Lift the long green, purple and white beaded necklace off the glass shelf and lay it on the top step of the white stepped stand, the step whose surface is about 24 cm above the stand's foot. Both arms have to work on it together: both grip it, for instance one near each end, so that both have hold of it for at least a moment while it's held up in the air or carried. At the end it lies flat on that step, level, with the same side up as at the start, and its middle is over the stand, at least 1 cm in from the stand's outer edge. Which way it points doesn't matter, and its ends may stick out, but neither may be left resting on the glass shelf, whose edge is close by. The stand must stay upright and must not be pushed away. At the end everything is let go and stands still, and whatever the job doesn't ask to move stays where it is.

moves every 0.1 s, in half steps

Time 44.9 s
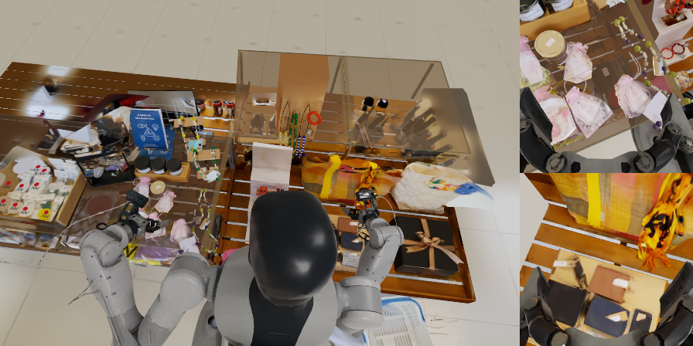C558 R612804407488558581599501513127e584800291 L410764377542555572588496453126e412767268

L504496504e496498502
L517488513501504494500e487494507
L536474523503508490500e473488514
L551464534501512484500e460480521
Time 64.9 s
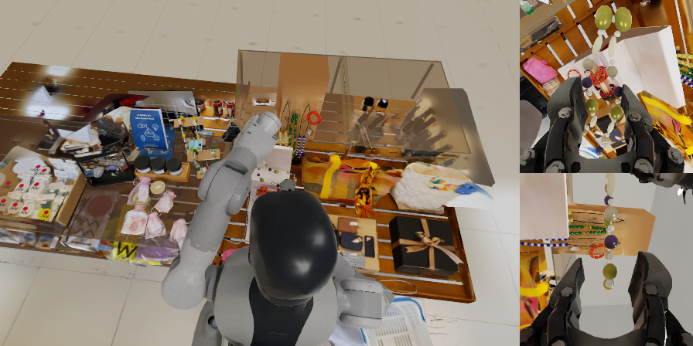C558 R526754405476487596494401485043e606792306 L492758434481594526556488582039e480670349

R500500500500500500460
R500500500500500500467
R500502500500500500479
R500502500500500500494
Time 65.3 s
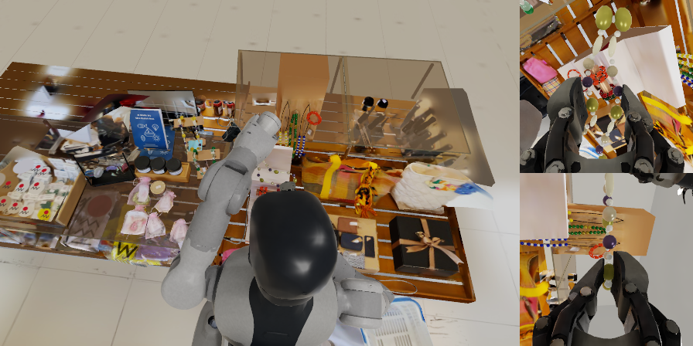C558 R526754405476487596494401485006e606792306 L492758434481595526556488582039e480670349

R500502500500500498495
R500502500500500498495
R500502500500500500495
R504508504 L502506504
R506514505 L506512505
R507516507 L507514507
R507514507e519488508 L507512507
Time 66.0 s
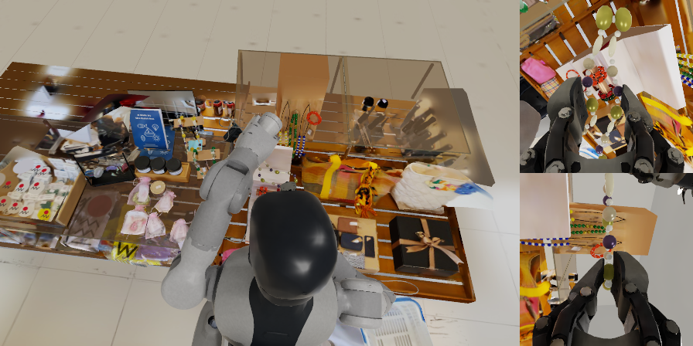C558 R527756406476486596494401485006e607791305 L494760435481595526556489582039e481672350

R507514507e521486510 L506512505
R506512505 L504512506
R504510504 L502508504
R504508504 L502508504
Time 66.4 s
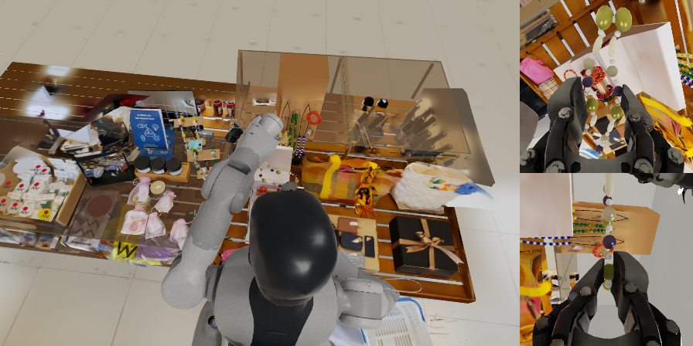C558 R528758407476486596494401484006e610789306 L495762436481595526556488582039e482673351

R504508504 L502508504
R504510504 L502508504
R504508504e513490507 L502506504
R504508504e513490509 L502506504
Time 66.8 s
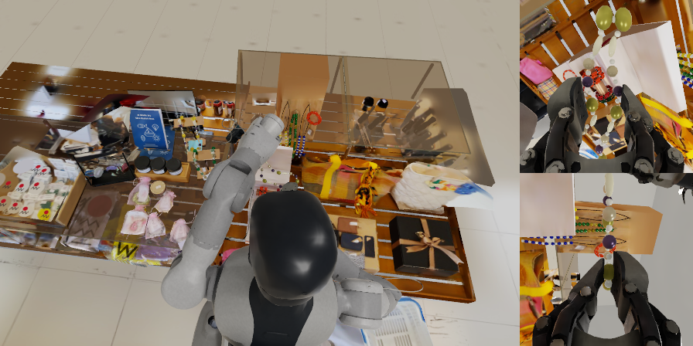C558 R529760407476486596494401485006e611788307 L496763437481595526556488582039e482675352

R503508506 L502506504
R502508504 L502508504
R504508504 L502508504
R504508504 L502508504
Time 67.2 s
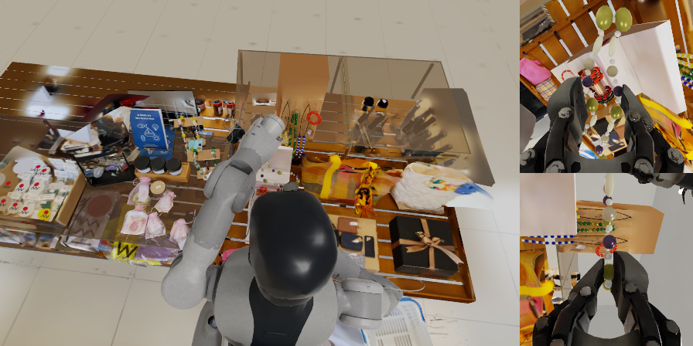C558 R529761408476486596494401485006e612787307 L496765437481595526556488582039e483676353

R504508504 L502508504
R504508504 L502506504
R504508504 L502506504
R502506504e509492507 L500504502
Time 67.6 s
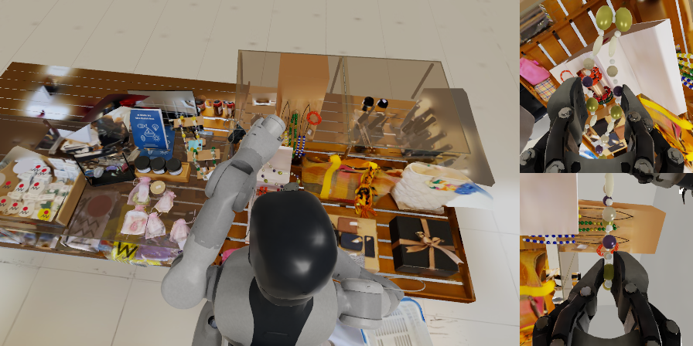C558 R530762409476486596494401485006e613787307 L497766438481595526556488582039e483677354

R500504502e507494507
hold
hold
hold
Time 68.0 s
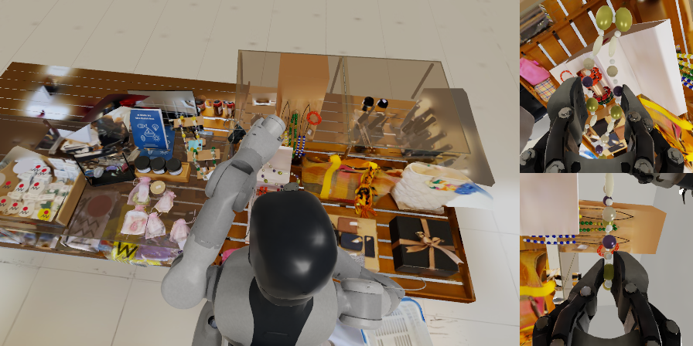C558 R530762409476486596494401485006e613786308 L497766438481595526556488582039e483677354

L500500500500498500537
L500500500500498500537
L500502500500500500528
R502496500 L500502498500500500509
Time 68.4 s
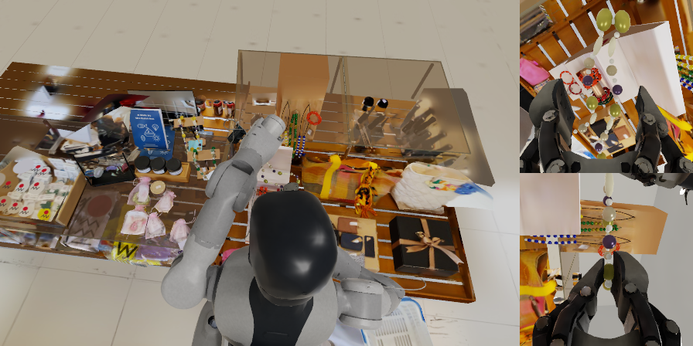C558 R530763409476487596493401485006e613786308 L497766438480594527555488582073e483677354

hold
hold
hold
hold
L502492498
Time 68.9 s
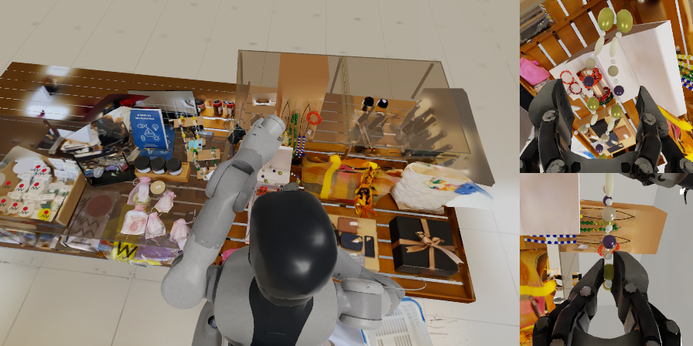C558 R530763409476487596493401485006e614786308 L497766438480594527555488582074e484677353

L504486496
L503466484
L500450472e542480448
L495462484
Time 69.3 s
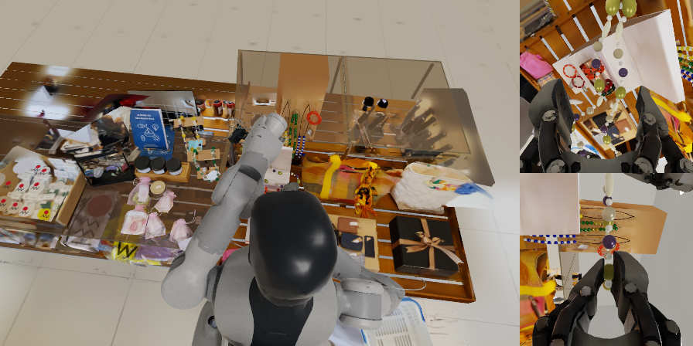C558 R530763409476487596494401485006e614786308 L498759434481595526555488582074e488674348

L492484499
L496500500
hold
R507510511498492500495
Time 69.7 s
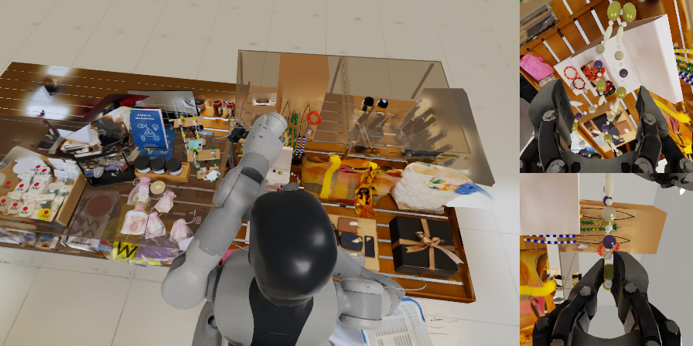C558 R530763409475487596494401485006e615786307 L497758434480594527555488582074e489674346

R516520523496486500495
R531532539494482499495
R536538547492476501495
R536532541494482501495
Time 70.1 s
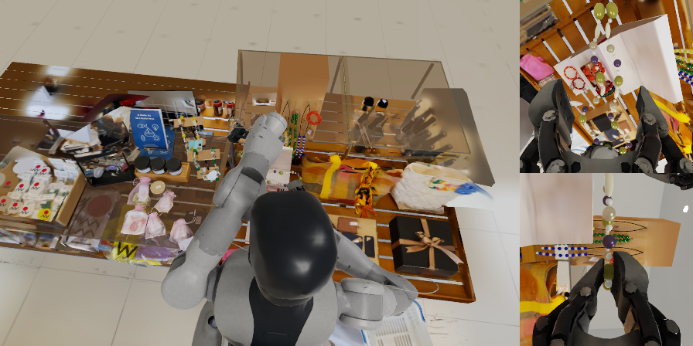C558 R534769415460491591498401490006e622780307 L497758434480594527555488582074e489674346

R536534541496484498495
R530542544494478501495
R536542545494482501495
R534544543494484501495
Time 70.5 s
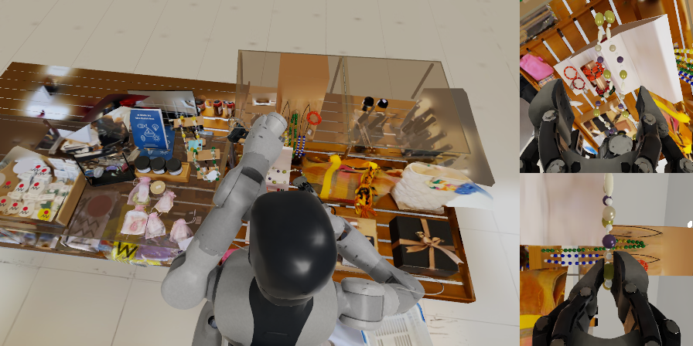C558 R540777422447494584501400494006e625776308 L497758434480594527555488582074e489674346

R530550544494482501495
R532552545494482499495
R523556540494486501495
R517562535494488501495
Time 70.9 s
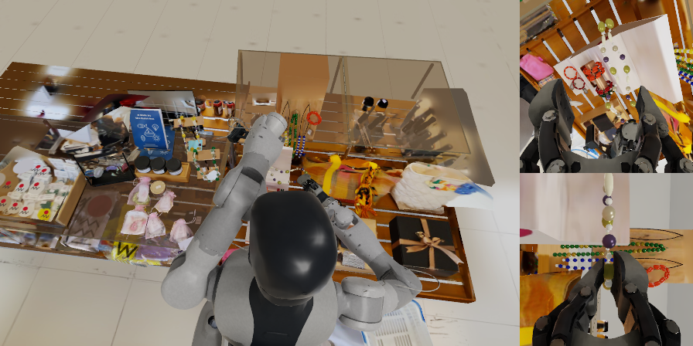C558 R545786429437497578502400497006e624775312 L497758434480594527555488582074e489674346

R511564529494488501495
R510540521496494500495
R505532512
R498532504
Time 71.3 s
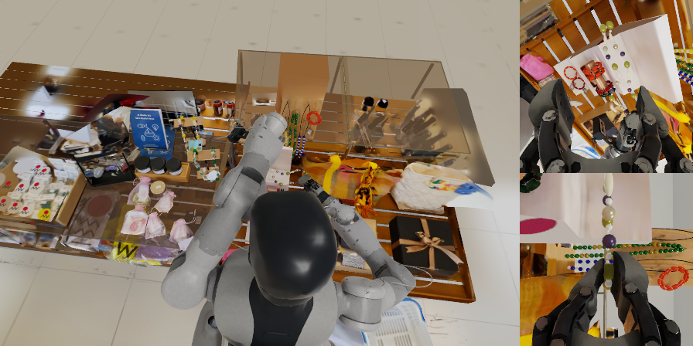C558 R547795433433498575502400500006e620777316 L497758434480594527555488582074e489674346

R496538502
R496532502
R496528502
R496522500
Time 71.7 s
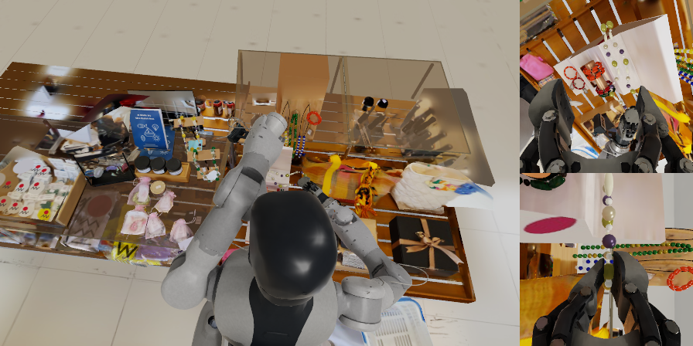C558 R547801434433498575502400500006e618779317 L497758434480594527555488582074e489674346

R494520501498498500495
R494518501
R496518500
R496514500
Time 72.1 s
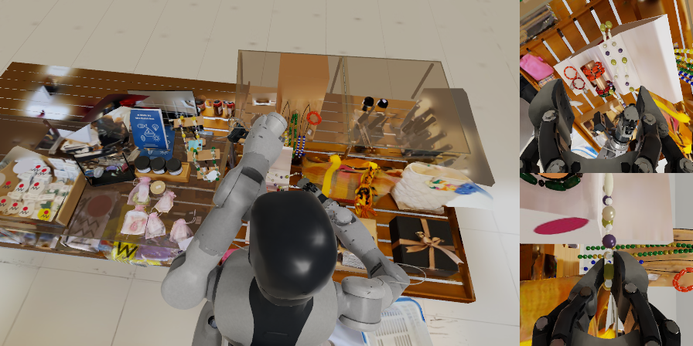C558 R547803434433498574503400500006e617780318 L497758434480594527555488582074e489674346

R496510500
R496508498
R496508498
R496506498
R496506498
R496506498
R496506498
